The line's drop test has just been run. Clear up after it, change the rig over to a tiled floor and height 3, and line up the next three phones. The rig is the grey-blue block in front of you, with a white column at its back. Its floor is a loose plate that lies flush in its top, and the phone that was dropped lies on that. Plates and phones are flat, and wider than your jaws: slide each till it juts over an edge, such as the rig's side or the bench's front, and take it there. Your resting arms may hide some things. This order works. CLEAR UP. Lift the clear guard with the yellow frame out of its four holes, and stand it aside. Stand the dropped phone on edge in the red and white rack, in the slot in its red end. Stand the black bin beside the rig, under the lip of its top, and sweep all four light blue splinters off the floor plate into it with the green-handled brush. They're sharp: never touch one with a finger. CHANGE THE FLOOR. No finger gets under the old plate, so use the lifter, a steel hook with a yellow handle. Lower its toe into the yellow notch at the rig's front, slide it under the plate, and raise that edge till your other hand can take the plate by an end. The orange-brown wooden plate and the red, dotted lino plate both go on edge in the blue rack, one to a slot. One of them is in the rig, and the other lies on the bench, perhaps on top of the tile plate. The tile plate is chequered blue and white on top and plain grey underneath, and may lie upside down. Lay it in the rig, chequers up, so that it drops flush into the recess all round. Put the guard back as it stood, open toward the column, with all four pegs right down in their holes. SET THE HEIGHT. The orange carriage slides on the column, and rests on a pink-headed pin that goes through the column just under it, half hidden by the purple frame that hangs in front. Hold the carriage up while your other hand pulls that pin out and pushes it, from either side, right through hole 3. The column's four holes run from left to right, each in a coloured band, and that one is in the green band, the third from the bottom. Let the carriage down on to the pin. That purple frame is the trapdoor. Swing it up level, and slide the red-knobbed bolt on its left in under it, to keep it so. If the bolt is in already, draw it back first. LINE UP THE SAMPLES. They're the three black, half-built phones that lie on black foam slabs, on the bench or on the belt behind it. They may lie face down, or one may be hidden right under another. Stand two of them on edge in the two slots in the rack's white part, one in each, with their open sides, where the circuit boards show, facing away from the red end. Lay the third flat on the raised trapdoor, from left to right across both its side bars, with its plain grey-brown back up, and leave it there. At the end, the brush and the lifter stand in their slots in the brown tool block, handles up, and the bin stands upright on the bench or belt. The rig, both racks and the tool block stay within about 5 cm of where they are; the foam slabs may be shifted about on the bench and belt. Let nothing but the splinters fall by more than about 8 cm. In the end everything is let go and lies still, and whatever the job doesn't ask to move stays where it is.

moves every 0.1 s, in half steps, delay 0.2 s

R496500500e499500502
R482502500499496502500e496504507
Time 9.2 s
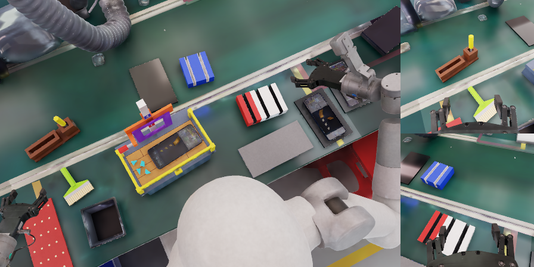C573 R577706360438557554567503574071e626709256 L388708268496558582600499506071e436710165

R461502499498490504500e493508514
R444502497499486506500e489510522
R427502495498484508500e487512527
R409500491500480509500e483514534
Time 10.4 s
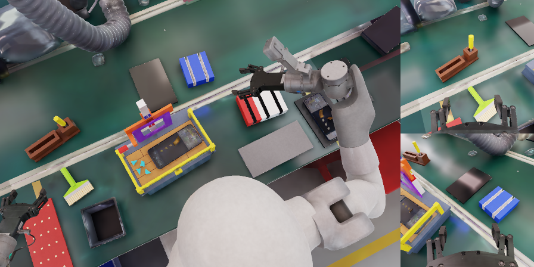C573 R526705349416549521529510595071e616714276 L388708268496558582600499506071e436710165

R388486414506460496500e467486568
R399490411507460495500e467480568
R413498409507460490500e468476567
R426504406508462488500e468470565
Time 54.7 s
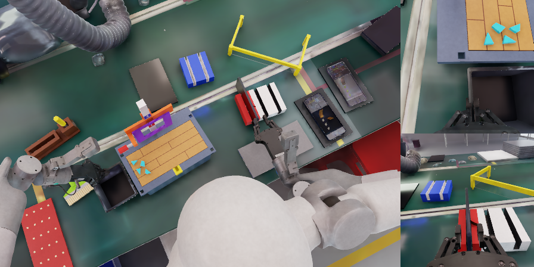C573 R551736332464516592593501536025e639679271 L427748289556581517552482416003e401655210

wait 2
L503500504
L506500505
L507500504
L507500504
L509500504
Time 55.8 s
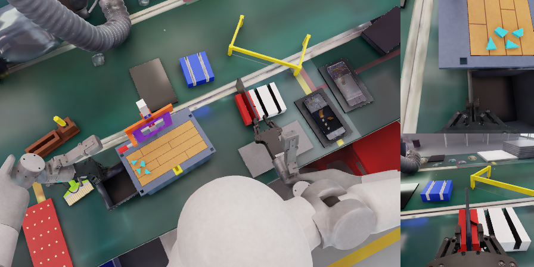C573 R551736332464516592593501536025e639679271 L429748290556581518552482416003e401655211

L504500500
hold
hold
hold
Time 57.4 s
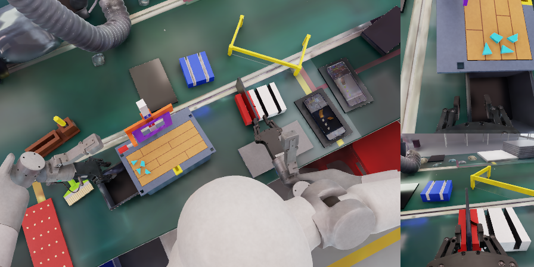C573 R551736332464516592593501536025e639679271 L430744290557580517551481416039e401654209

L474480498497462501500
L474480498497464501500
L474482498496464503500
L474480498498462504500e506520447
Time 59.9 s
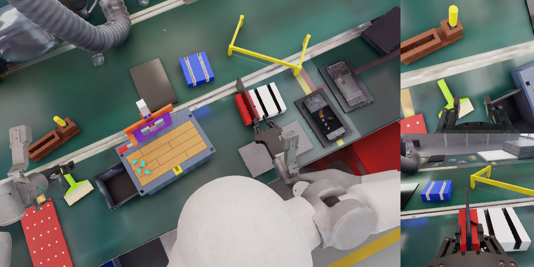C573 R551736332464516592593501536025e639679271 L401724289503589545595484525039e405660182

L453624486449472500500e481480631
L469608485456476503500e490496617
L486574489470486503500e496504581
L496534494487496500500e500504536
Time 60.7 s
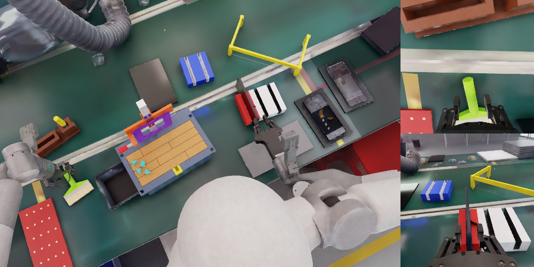C573 R551736332464516592593501536025e639679271 L391752287497600507586500551039e401655211

hold
L499516497e498506504
L502542496e498518508
L504550495500502500500e498522508
L506530496e499512506
L503508499
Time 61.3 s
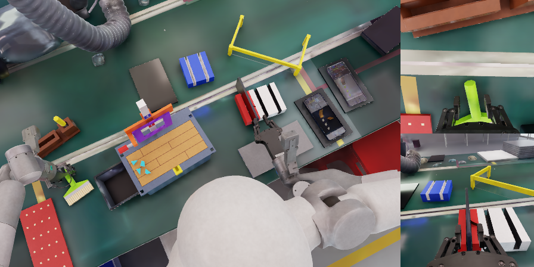C573 R551736332464516592593501536025e639679271 L390757286496600507586500550039e400656211

hold
hold
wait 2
L499498502500500500461
L499498502500500500461
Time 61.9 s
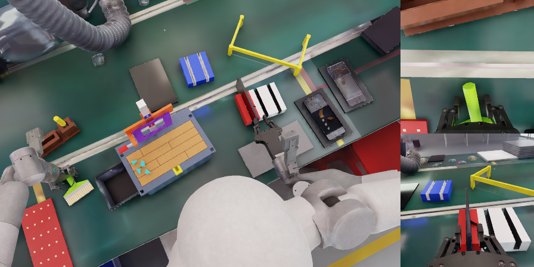C573 R551736332464516592593501536025e639679271 L391759285497600506587500550039e400658212

L499500502500500500473
L500500500500500500484
L500500500500500500484
L500500500500500500484
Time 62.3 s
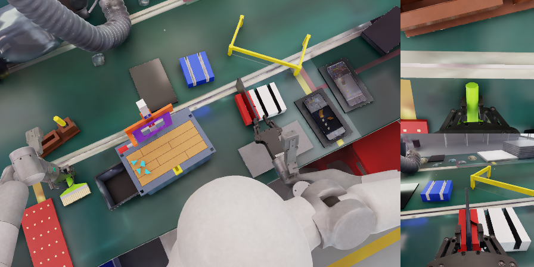C573 R551736332464516592593501536025e639679271 L391759286496600507587500550017e400657212

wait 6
L500470500
L500440500
L514434507514510498490
L531444510529518496490
L539450506532520493490
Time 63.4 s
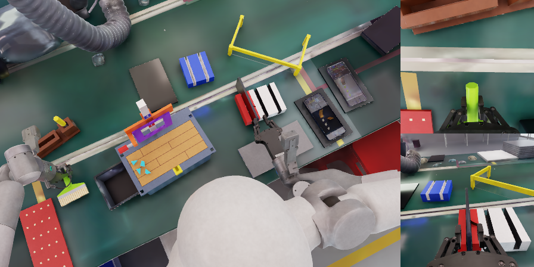C573 R551736332464516592593501536025e639679271 L391752286497600508587499549017e401656208

L539450508532520493490e511504423
L539450508531518495490e514506427
L538450505531518495490
L539448508532520493490
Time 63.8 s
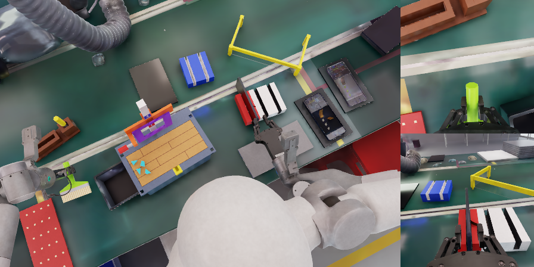C573 R551736332464516592593501536025e639679271 L399742287503596529593487534017e402657193

L537448507532520493490
L537450507531520495490
L537450507533518496490
L522468504520510496490
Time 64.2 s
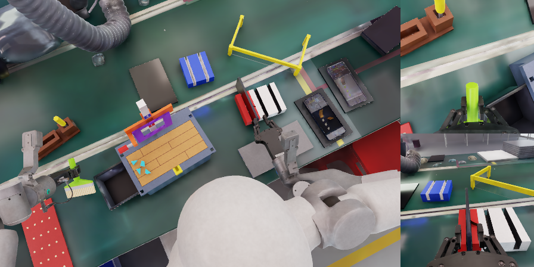C573 R551736332464516592593501536025e639679271 L407733289513587548596477515017e405662180

L506488501505502498490
hold
hold
hold
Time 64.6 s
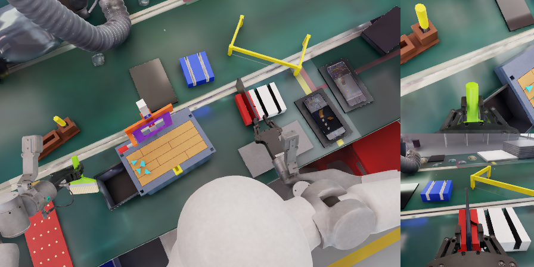C573 R551736332464516592593501536025e639679271 L410728289518580557596474507017e408665174

L499496502504500500490e503504495
L496494503514500498490e511512481
L499492502525502494490e523528462
L511488501535504492490e533544450
L531482504546510493490e544560446
L559476502553520492490e552574448
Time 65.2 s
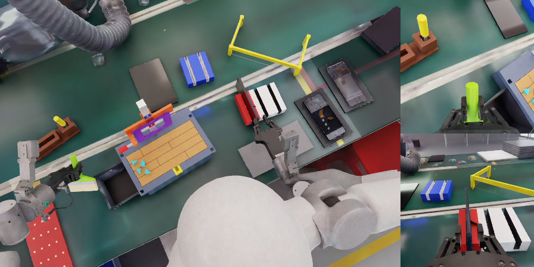C573 R551736332464516592593501536025e639679271 L410726290520572567596472502017e412669169

L588472498553528492490e556584458
L610468498552534494490e558590473
L622464495551538496490e555588487
L620466492546536498490e548578497
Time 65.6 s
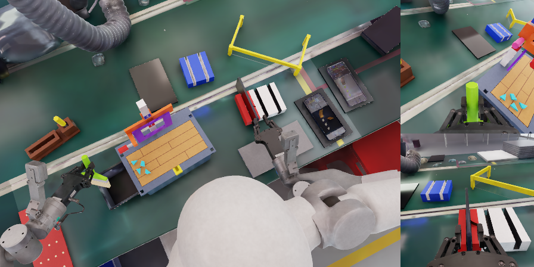C573 R551736332464516592593501536025e639679271 L424721290535543583593472476017e421683160

L600474491536530500490e538560503
L565482494522520500490e522538504
L528490498509508500490e509518504
L509496500
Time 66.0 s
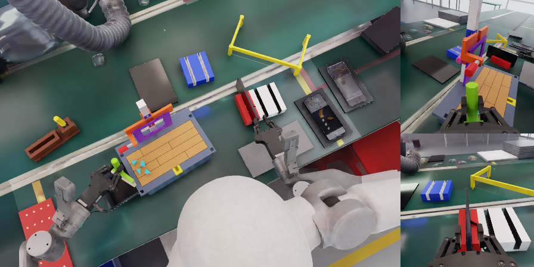C573 R551736332464516592593501536025e639679271 L445715289555520582584482448017e430696159

hold
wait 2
L507498504504504500490e502510505
L519496511514508498490e504532520
L537492525525516494490e508554539
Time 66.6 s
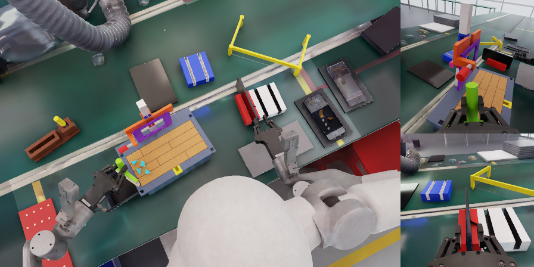C573 R551736332464516592593501536025e639679271 L448714289557517581582484446017e431699160

L558488533529524494490e505568558
L569484536531528495490e503566571
L570484530528526498490e501554567
L550490520520518501490e500534547
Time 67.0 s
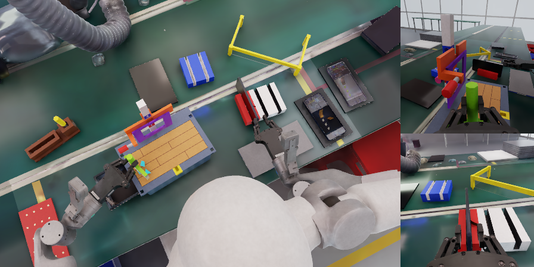C573 R551736332464516592593501536025e639679271 L457713293567503574574492433017e432708167

L522494509509508500490e498514521
L505498503
L500500500
hold
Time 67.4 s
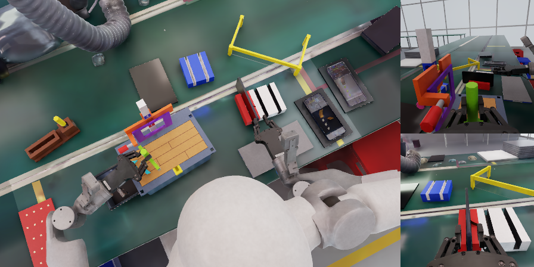C573 R551736332464516592593501536025e639679271 L465711296574495567567500425017e432715175

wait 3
L500512500499500502490e499500502
L499534502496500503490e499502502
L499540502496500505490e501502503
L499522502e502502501
hold
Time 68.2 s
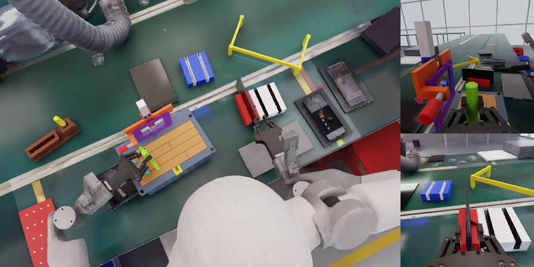C573 R551736332464516592593501536025e639679271 L465715297575497567567500425017e432715176

hold
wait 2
L500504500
L500506500
L500508500
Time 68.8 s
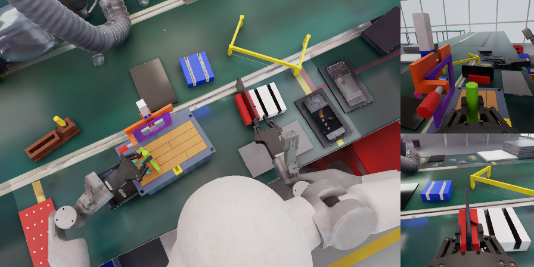C573 R551736332464516592593501536025e639679271 L465717297575498567567500425017e432715176

L500508500
L500510500
L500510500e490492497
L500508500e487490498
